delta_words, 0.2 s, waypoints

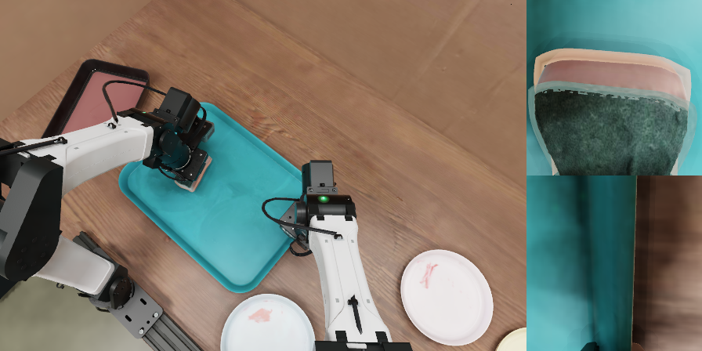R 77 743 153, -12 99 8, 76 14 -64, 11. L -161 731 298, 12 98 14, 90 -5 -42, 28. Camera 761, 0 93 36, 100 0 0

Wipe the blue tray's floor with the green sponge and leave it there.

R right 0 close 11 L left 26 up 1 away 2 ccw 4 tipleft 2 close 13
